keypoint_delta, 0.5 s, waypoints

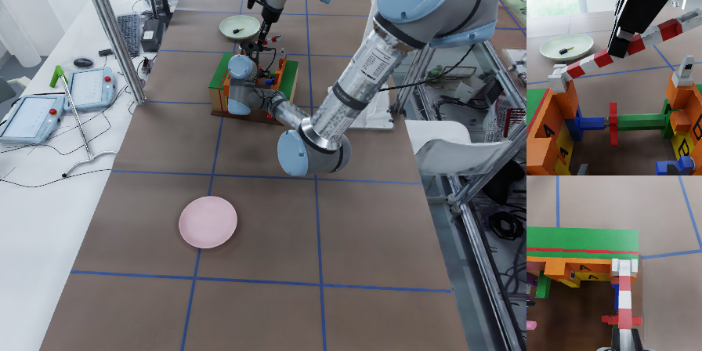R -15 794 1263, -34 94 7, 21 0 98, 14. L -37 861 1135, 14 65 74, 98 3 -20, 76. Camera 1026, 0 82 58, 100 0 0

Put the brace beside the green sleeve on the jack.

R516513496480490519474490491 L500500500505500499496500501
